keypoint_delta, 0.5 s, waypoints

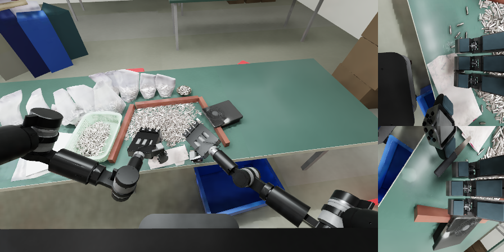R 53 766 481, 35 92 18, 1 18 -98, 10, tips -111 -72 125, -93 -90 114, -64 -102 117, -43 -122 111. L -138 756 430, 8 97 -23, -51 24 83, 30, tips -111 68 129, -99 101 126, -76 120 123, -53 139 119. Base. Camera 808, 0 77 63, 100 0 0

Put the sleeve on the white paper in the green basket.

R500500500500501495500499504t499500500i500500500m500500500r500500500 L352427538502500514503508524t500500500i499501500m500501500r499501500 B500500499
